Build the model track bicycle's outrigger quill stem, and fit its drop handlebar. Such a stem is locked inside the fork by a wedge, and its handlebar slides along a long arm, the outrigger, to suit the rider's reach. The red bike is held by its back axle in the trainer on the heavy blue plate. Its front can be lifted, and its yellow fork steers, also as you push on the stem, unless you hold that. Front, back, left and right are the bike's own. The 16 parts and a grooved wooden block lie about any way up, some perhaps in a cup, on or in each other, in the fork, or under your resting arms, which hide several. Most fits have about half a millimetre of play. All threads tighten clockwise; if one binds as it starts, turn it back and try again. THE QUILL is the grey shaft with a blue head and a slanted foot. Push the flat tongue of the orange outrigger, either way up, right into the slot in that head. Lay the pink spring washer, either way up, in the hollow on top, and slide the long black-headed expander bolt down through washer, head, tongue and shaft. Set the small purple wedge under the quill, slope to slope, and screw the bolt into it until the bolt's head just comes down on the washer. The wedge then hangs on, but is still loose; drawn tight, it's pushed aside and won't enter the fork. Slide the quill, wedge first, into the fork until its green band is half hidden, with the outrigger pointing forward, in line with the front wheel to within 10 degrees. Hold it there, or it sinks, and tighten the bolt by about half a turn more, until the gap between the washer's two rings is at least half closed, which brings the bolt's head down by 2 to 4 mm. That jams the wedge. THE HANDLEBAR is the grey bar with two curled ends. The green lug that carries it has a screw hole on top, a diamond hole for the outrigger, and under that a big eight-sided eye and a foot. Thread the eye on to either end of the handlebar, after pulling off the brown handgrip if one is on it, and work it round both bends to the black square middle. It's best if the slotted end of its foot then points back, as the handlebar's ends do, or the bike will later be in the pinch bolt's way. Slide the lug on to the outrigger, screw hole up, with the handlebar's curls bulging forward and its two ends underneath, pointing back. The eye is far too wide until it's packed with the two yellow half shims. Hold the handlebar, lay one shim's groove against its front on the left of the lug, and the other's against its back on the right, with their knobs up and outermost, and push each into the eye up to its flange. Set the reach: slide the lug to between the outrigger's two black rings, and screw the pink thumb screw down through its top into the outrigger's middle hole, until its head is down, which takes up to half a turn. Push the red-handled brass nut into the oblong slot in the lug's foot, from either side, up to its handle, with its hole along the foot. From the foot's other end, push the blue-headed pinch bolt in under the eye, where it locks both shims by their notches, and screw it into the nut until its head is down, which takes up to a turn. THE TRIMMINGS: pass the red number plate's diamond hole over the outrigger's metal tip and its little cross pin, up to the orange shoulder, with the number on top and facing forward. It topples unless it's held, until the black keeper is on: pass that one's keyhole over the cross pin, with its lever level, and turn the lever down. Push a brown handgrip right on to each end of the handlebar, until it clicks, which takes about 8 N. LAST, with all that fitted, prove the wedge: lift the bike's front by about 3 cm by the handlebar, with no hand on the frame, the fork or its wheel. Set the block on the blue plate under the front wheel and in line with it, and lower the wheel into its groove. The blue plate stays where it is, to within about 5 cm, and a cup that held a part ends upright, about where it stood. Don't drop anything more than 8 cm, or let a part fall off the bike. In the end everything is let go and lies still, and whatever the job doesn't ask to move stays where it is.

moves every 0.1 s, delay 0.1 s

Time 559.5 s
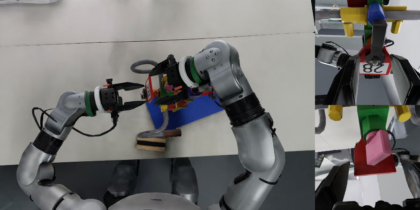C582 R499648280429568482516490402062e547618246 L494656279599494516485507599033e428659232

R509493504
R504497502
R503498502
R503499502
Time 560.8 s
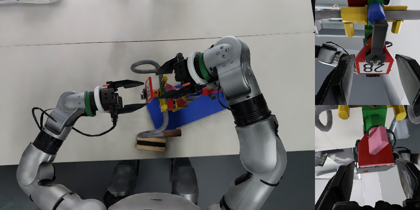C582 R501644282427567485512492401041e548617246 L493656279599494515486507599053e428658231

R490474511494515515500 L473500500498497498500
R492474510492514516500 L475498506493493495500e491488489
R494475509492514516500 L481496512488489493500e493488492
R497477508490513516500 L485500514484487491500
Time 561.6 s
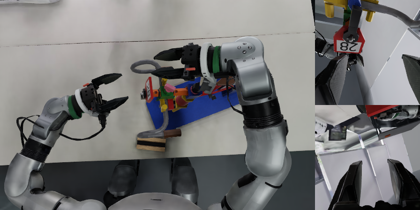C582 R499630290408539505484473405030e550617245 L480658285592489537468533589062e424655225

R504489501484507516500 L485507511482489492500
R507490499484506516500 L486508510481489493500
R509492498484505516500 L487510508480490493500
R511496496484503516500 L489511506480491493500
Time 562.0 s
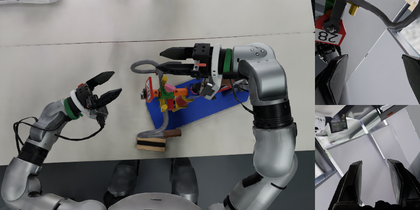C582 R503626291403523510480454414030e554619244 L475660289585491552460554574062e423654223

R512499494484502517500 L490513505480491493500
R517503492485501518500 L492514503479492493500
R520505489487501519500 L493515501479492493500
R522509485489501520500 L496516500479494494500
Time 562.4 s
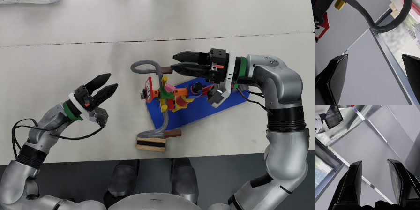C582 R510628290401507514485436425030e561623242 L472665291579499562458573555062e422653222

R524510482492502520500 L498516499480494494500
R514506485495500515500 L499512498486496496500
R511505481497501514500 L500513497486497496500
R514508477496503515500 L500515496484497496500
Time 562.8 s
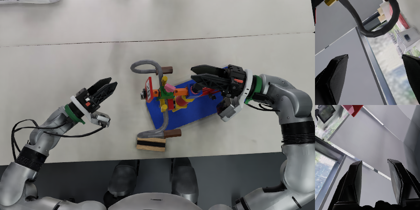C582 R520633286402491520493426433030e571629234 L472669291574506566460584536062e422652221

R514507477496504514500 L501514496485498496500
R505508474493503514500 L502514495483497496500
R502511470490505514500 L503517494480497496500
R498515471485506514500 L505517492477496496500
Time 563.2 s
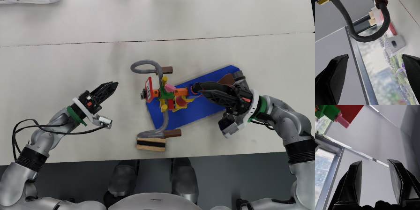C582 R525638278406479528499422438030e577632225 L472673290572515567463591519062e422652220

R492515475483506512500 L504517492477496496500
R490518483481505511500 L503514491477496496500
R492521487479506510500 L502513491477496496500
R492524491478506509500 L500512489477496497500
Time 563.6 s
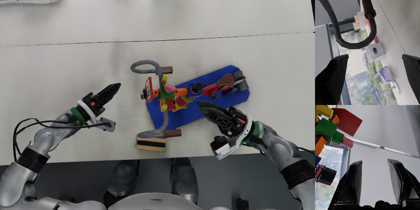C582 R524644270412474540505412453030e580632216 L473678288569529566467594493062e422651220

R493526493478506508500 L499511488477496497500
R490529494478504507500 L497510486477497497500
R488531494478503507500 L497509485477497496500
R482532492477501508500 L496509483476497496500
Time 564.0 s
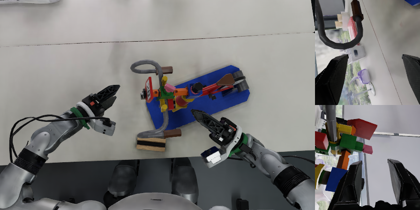C582 R522653268417479552509404475030e580634216 L472682285567544560470590467062e421649220

R479531491477500509500 L496509482476497496500
R473528489478498509500 L496508481476498496500
R469525486478496509500e497524516 L497508480477499496500
R479516489485497506500e499518508 L498505485485500497500
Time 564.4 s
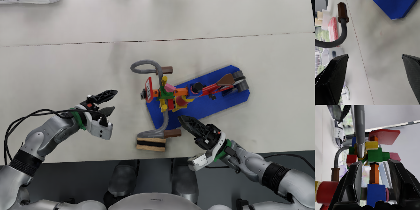C582 R514664266419485556517402500029e580638222 L471684279567557548475578443062e421646219

R490503494494498504500 L497506485485499496500
R495495497 L497508482482499495500
R496498496498498502500 L498511479478499494500
R496499496498499502500 L498513478477499493500
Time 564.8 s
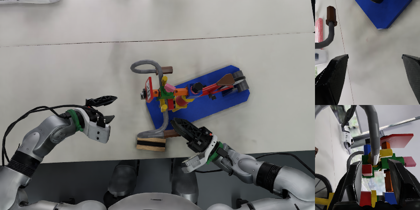C582 R511667265418488556520402507029e579642223 L470686274569562537478567429062e421645219

R497499496498499502500 L500515478477499492500
R498499496 L502516478477499491500
R498499497 L504518478478499491500
L504519478478498492500
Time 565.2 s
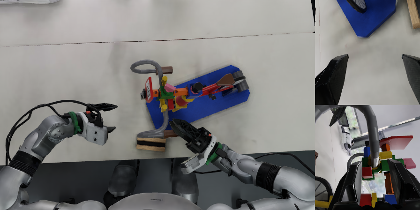C582 R510666264418487556521403508029e579642224 L471691267574563521484548414062e421647219

L506522478478498492500
L508524478478498492500
L509524478479499492500
L509522480481499494500
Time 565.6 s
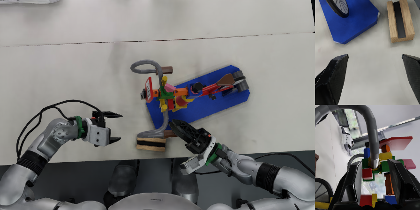C582 R510666264418487556522403509029e579642224 L474698260580559507489527404062e421652219

L507518483484499495500
L506515484487499496500
L505513486489500497500
L505511488491500498500
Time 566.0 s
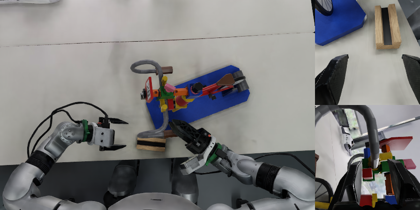C582 R510666264418487556521403509029e579642224 L477703255584554498490511401062e423657220

L503509490492500498500
L503507490493500498500
L503508490493500498500
L503508490493500499500
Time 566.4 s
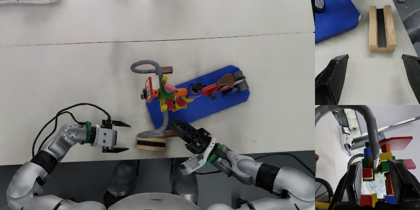C582 R510666264418487556521403509029e579642224 L479706253585552494491505401062e423659220

L503507490493500499500
L501505492495500499500
L501503494497500499500
L500503495
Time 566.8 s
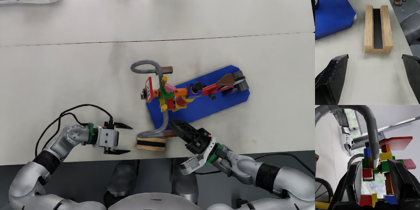C582 R510666264418487556521403509029e579642224 L480707252586551492491500400062e424661221

L500502495
L500502494
L500502494
L500501496
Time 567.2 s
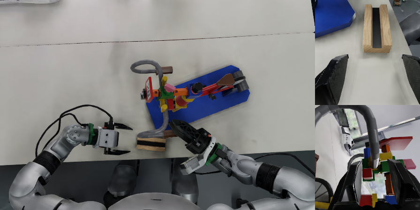C582 R510666264418487556521403509029e579642224 L480708251586551492491499400062e424661220

L500500498
hold
hold
hold
